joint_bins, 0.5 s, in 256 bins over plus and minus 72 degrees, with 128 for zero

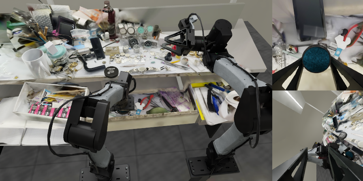R joints 2 86 71 30 -81 76, 345 -50 397, 12 99 4, 49 -2 -87, 55. L joints -19 86 51 -38 -4 -16, 296 138 55, 30 -3 -95, -6 -100 1, 68. Camera -221 122 812, 63 -6 -77, -9 -100 0

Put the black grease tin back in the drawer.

128 128 128 128 128 128 141 128 132 127 133 127 128 72
